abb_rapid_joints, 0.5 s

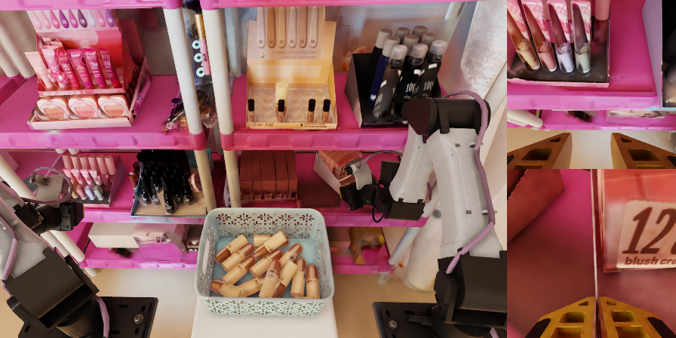R joints -4 157 54 64 -31 -20, 438 -236 37, 70 47 -54, 54 -84 -4, 2. L joints 50 131 36 41 36 38, 304 504 105, 76 0 -65, 0 -100 0, 26. Camera -168 -4 740, 70 4 -71, 3 -100 -3
T_ROB_R: MoveAbsJ [-4.1,156.6,53.9,63.7,-31.4,-20.1], vmax, fine, tool0;
T_ROB_R: g_MoveTo 2.5;
T_ROB_L: MoveAbsJ [50.0,130.5,36.3,41.3,35.6,37.7], vmax, fine, tool0;
T_ROB_L: g_MoveTo 26.0;

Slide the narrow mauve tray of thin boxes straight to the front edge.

T_ROB_R: MoveAbsJ [5.4,158.7,47.9,78.2,-8.7,-2.6], vmax, fine, tool0;
T_ROB_R: g_MoveTo 1.4;
T_ROB_L: g_MoveTo 25.6;
